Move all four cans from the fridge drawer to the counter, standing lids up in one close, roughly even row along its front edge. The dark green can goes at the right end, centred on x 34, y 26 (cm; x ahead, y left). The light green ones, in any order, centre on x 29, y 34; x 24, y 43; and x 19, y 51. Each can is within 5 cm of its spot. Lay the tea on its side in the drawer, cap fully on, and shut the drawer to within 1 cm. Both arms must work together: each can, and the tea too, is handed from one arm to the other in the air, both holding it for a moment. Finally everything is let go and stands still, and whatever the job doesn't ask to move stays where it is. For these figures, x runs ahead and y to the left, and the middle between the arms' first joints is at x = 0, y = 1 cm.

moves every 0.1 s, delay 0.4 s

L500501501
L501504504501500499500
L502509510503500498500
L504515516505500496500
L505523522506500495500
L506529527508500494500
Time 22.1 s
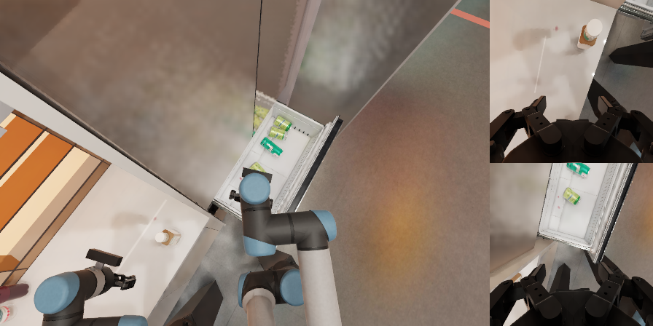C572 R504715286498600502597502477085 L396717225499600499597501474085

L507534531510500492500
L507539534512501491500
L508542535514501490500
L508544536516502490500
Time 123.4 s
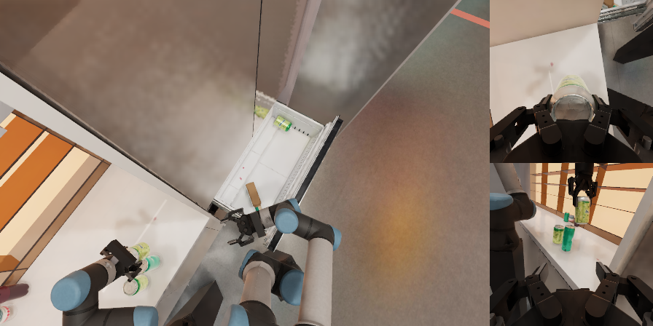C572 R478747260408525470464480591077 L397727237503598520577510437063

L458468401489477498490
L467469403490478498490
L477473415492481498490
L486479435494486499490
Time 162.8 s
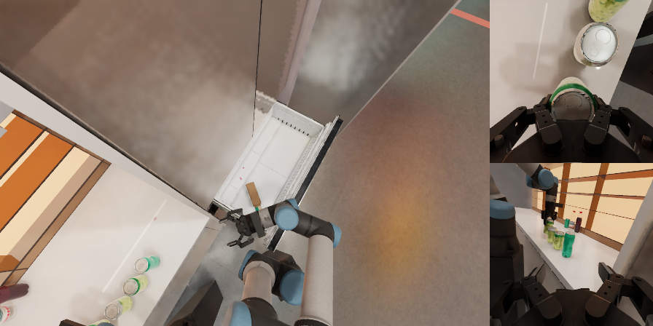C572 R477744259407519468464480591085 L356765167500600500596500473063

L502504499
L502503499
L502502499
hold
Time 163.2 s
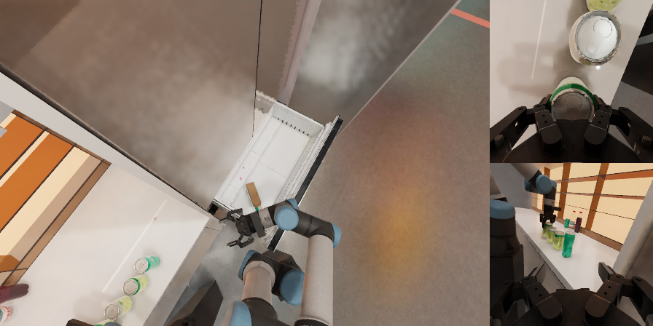C572 R477744259407519468464480591085 L358769166500600500596500473063

hold
hold
hold
hold
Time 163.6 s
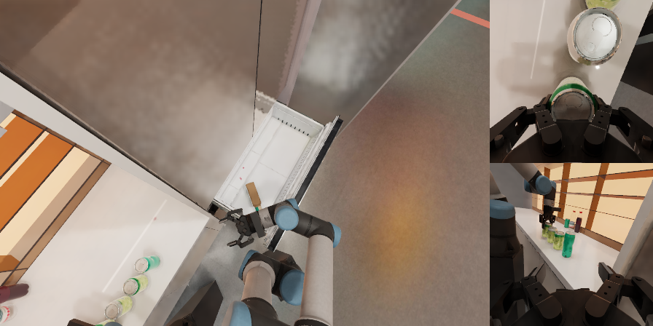C572 R477744259407519468464480591085 L359770166501600499596499473063

R503502504500501499500
R510506515499503498500
R523513532499507495500
R540521552499511493500
R560530571498516489500
R581540587498520486500
R569533571498517489500
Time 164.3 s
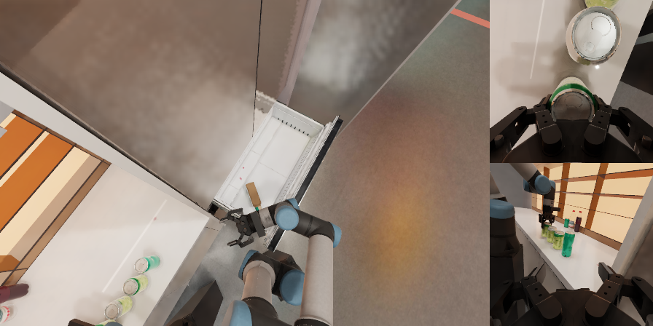C572 R478744260407520469465480591085 L359770166501600499596499473063

R586541577497520487500
R605549579496523485500
R588540563497519488500
R609549565495523486500
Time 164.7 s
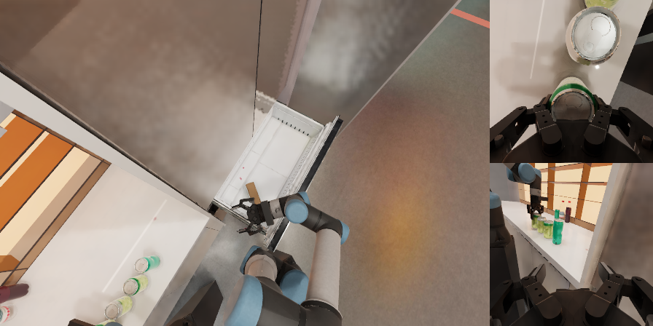C572 R490751275406527479474484595085 L359770166501600499596499473063

R583537546496517489500
R606547548495522487500
R628556546494526485500
R607547536495522488500
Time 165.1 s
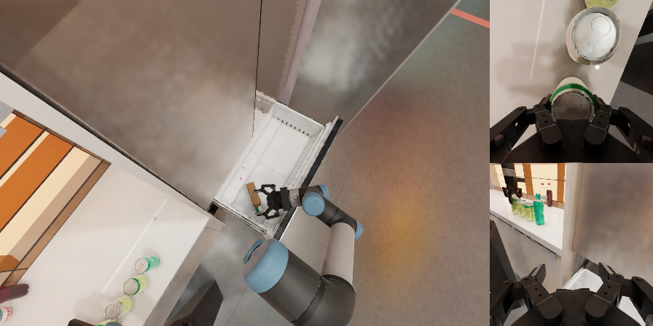C572 R511761293407537494489489599085 L359770166501600499596499473063

R625555531493525487500
R593541519495519491500
R608548515494522489500
R618553508493524489500
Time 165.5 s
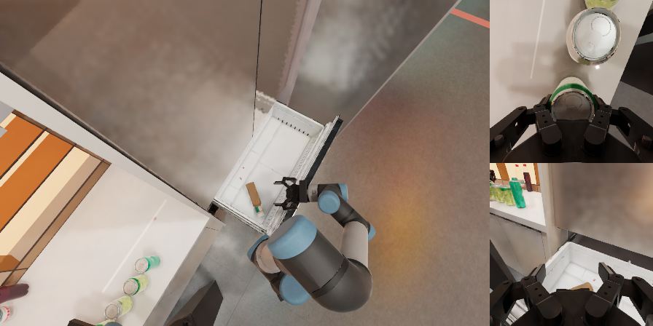C572 R535772305412546509506493600085 L359770166501600499596499473063

R596543504494520491500
R601546499494521491500
R595544493494520491500
R588541491494519492500
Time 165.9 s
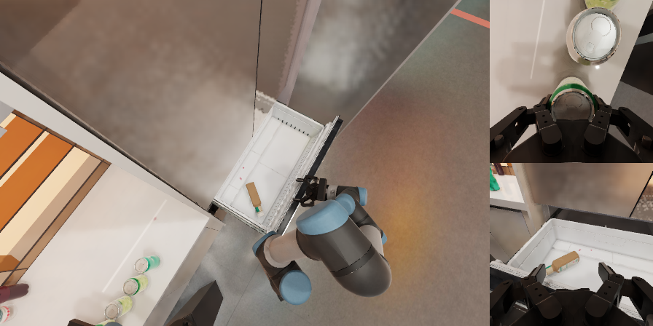C572 R561784311419555522524496597085 L359770166501600499596499473063

R571533490495515493500
R549523492497511495500
R530514495498506497500
R517507497499504499500
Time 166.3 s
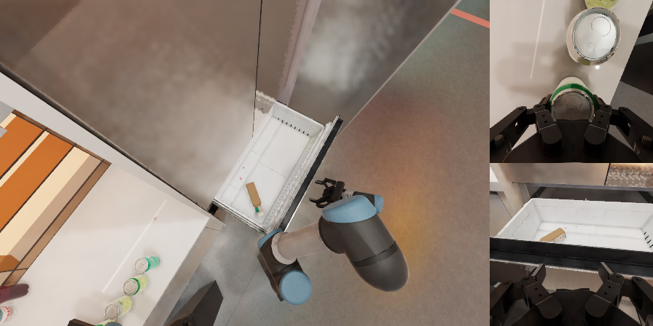C572 R585795311429562532540499592085 L359770166501600499596499473063

R509503499
R505502499
R503501500
R502500500
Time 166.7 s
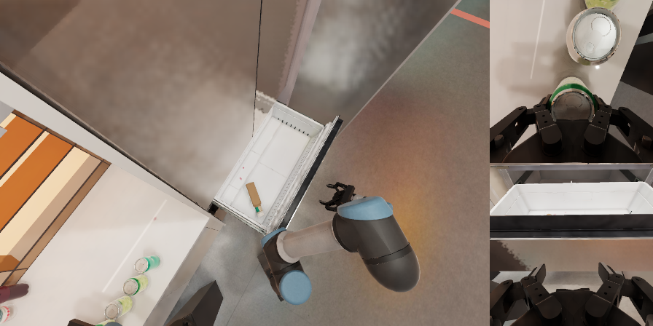C572 R598801310435566537549500587085 L359770166501600499596499473063

hold
hold
hold
hold
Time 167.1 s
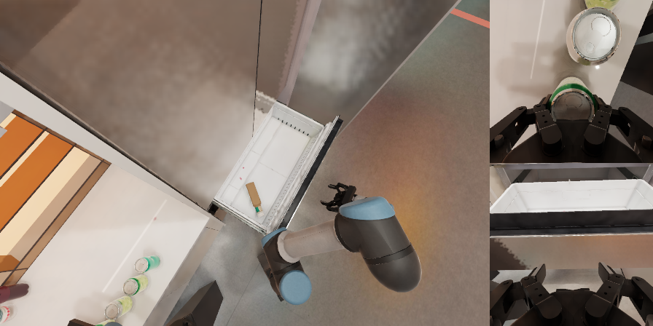C572 R600802309436567538551500586085 L359770166501600499596499473063

R495503503 L500500500500500500522
R491507505 L500500500500500500522
R487511507 L500500500500500500522
R484513508 L500500500500500500522
R482515509 L500500500500500500518
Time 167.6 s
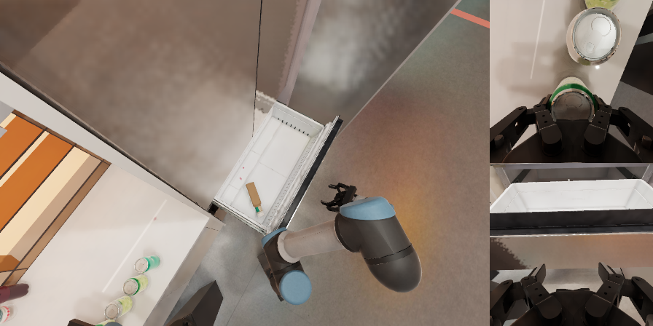C572 R600802309436567538551500586085 L359770166501600499596499473063

R481515509
R480515509 L500500500
R480516510
R480516510 L500499500
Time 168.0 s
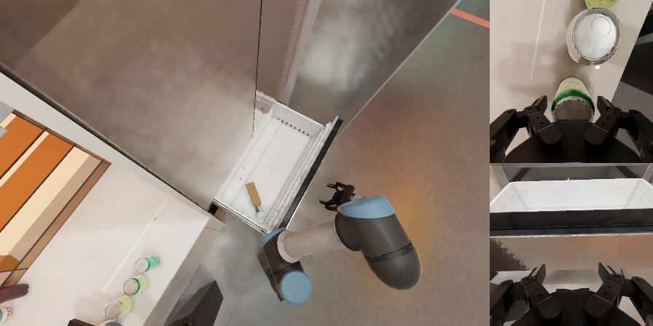C572 R598804311436567538551500586085 L359770166501600499596499473083

R479516510
R479516509
R479516509
R479515509
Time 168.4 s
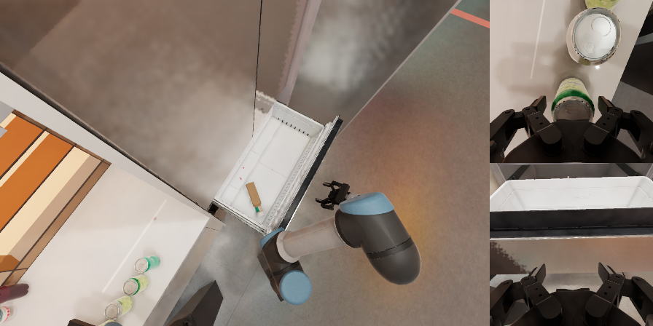C572 R594807313436567538551500586085 L359770166501600499596499473085

R480515509
R479512510
R478508510
R476505511
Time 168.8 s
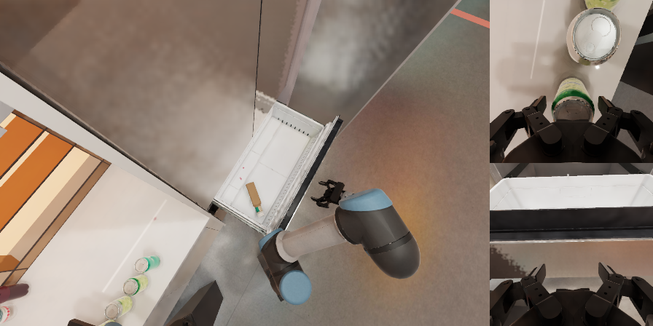C572 R590811316436567538551500586085 L359770166501600499596499473085

R476503511
R475502512 L500499500
R475501512
R474501512
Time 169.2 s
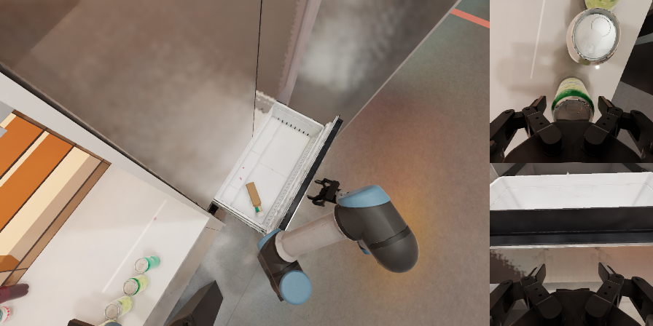C572 R586814318436567538551500586085 L359770166501600499596499473085

R478501509
R478501509 L500494500
R479501509 L500488500
R478501509 L500483500
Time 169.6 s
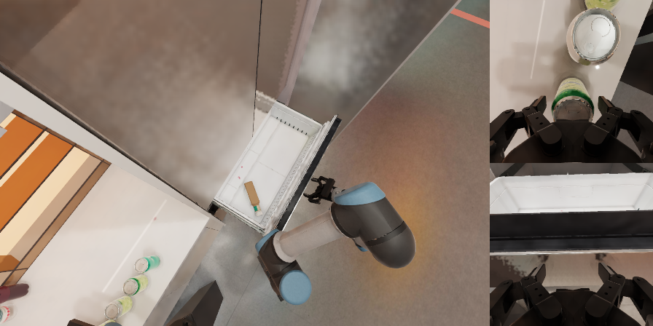C572 R581814321436567538551500586085 L359770166501600499596499473085

R476501510 L500479500
R476501510 L500477500
R475501510 L500476500
R475501510 L500475500
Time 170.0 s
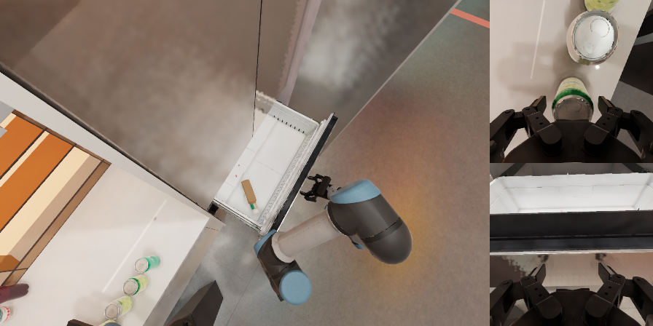C572 R577814324436567538551500586085 L359768166501600499596499473085

R477501509 L500478500
R478501509 L500478500
R478501509 L500478500
R477501509 L500477500
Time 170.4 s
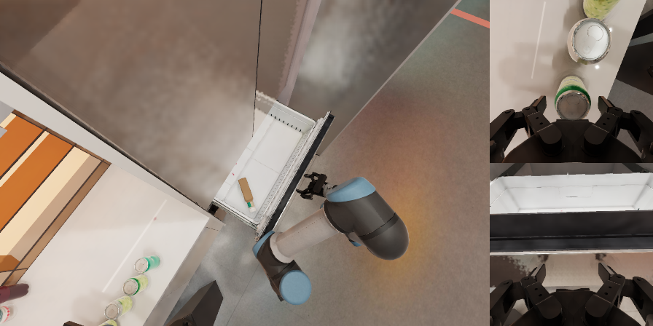C572 R572814327436567538551500586085 L359763166501600499596499473085

R477501509 L500477500
R476501509 L500476500
R476501509 L500476500
R476501509 L500475500
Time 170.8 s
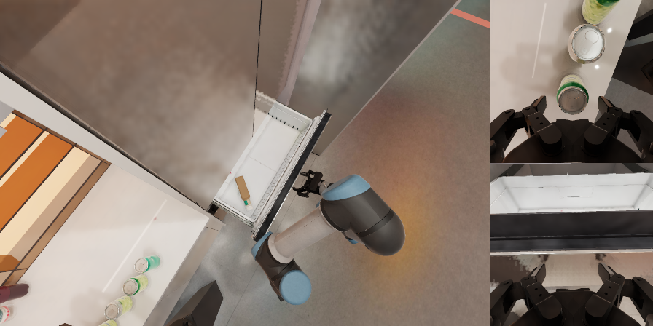C572 R567814329436567538551499586085 L359758166501600499596499473085

R476501509 L500475500
R481501507 L500481500
R481501507 L500487500
R480501507 L500493500
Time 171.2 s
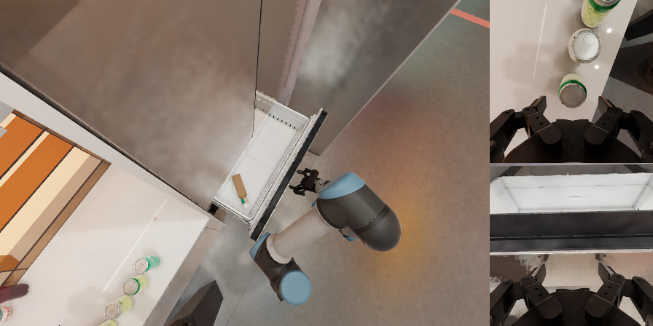C572 R563814332436567538551499586085 L359752166501600499596499473085

R478501508 L500497500
R476501509
R475501510
R475501510
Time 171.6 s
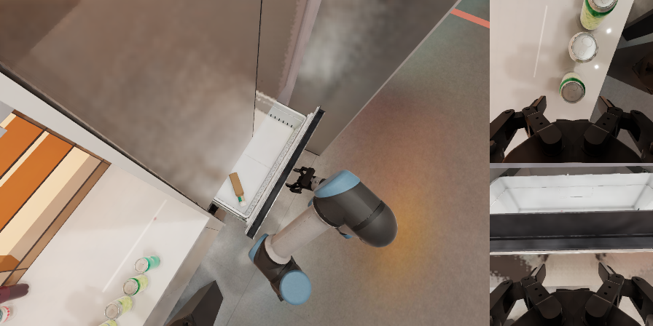C572 R559814334436567538551499586085 L359747166501600499596499473085

R474501511
R479501509
R479501509
R479501509
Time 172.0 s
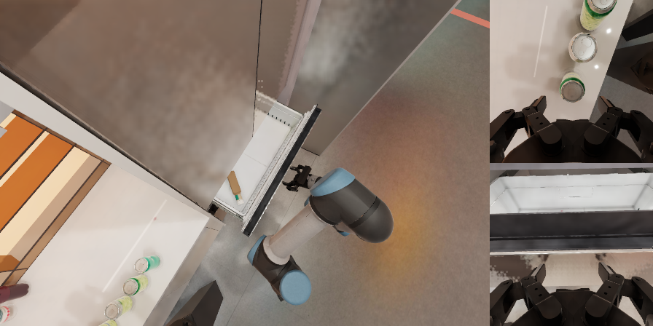C572 R554814337436567538551500586085 L359746166501600499596499473085

R478501510
R477501510
R476501511
R476501511
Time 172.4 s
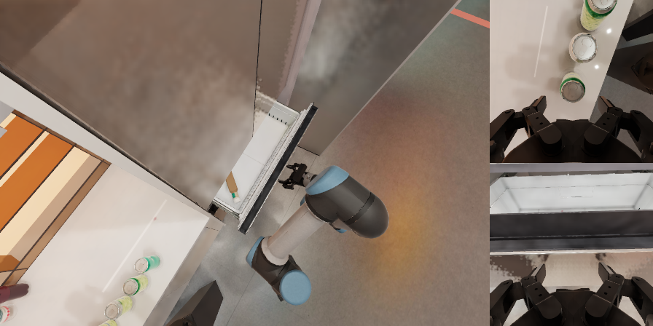C572 R549814339436567538551500586085 L358746166500600500596500473085

R475501511
R479501509
R479501509
R479500509
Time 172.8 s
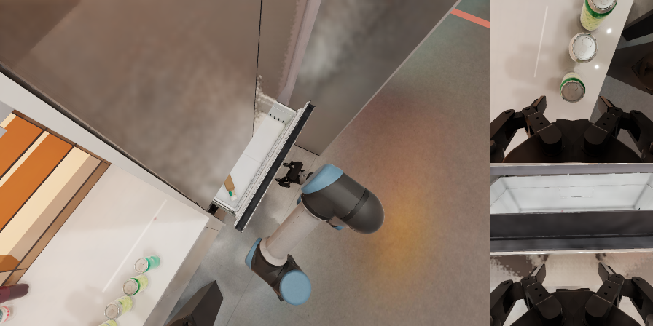C572 R545814342436567538551500586085 L359746166500600500596500473085

R478500510
R477500511
R476500511
R476501511
